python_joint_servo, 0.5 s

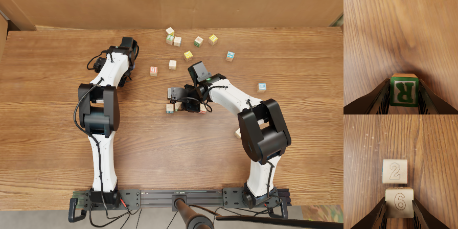R joints 24 118 78 -36 -27 -62, 358 -4 34, 2 51 -86, 100 0 2, 30. L joints -6 138 110 -58 -30 -82, 487 280 26, 13 48 -87, 97 -25 0, 29. Camera 26 37 893, 32 -1 -95, -1 -100 0
right.servo_j([0.418, 2.054, 1.355, -0.633, -0.471, -1.080])
right.gripper.move(0.030)
left.servo_j([-0.109, 2.407, 1.914, -1.014, -0.525, -1.425])
left.gripper.move(0.029)

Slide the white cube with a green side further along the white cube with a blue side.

right.servo_j([0.424, 2.068, 1.348, -0.624, -0.474, -1.079])
right.gripper.move(0.020)
left.gripper.move(0.022)
